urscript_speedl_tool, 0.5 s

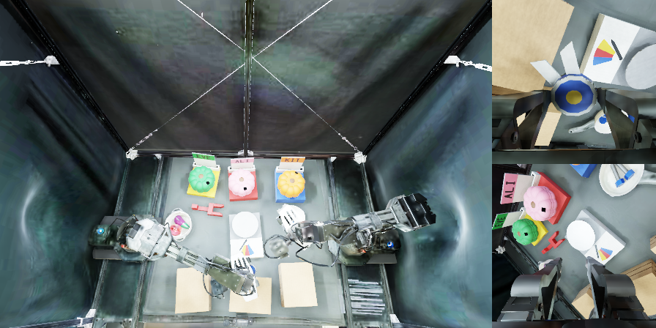R 134 926 231, -37 87 33, 54 49 -69, 30. L 28 1059 85, 12 97 22, -35 -17 92, 46. Camera 1244, 1 90 44, 100 -1 0

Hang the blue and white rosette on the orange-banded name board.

speedl(in_tool([-0.031, -0.044, 0.078, -0.77, -0.30, 1.12]), a=5) # right
rq_move(84) # right
speedl(in_tool([-0.093, 0.198, -0.007, -0.70, -0.67, -0.84]), a=5) # left
rq_move(121) # left
